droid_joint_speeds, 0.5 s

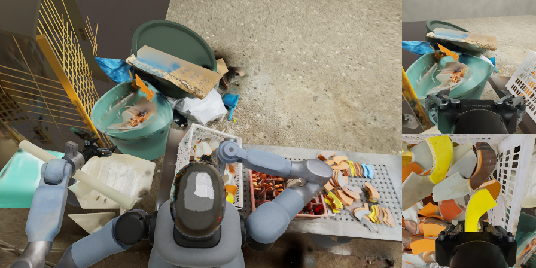R joints 15 43 -51 125 -23 6 -69, 383 -17 311, 26 35 -90, 5 93 38, 34. L joints 129 -30 -105 -114 -65 35 33, 422 453 431, 77 -31 -56, -37 -93 0, 103. Camera -152 0 1447, 53 0 -85, 3 -100 2

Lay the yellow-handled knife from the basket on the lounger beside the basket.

[0.28, -0.35, -0.01, 0.11, 0.27, 0.23, -0.08, 1.00, 0.00, 0.00, 0.00, 0.00, 0.00, 0.00, 0.00, 0.00]
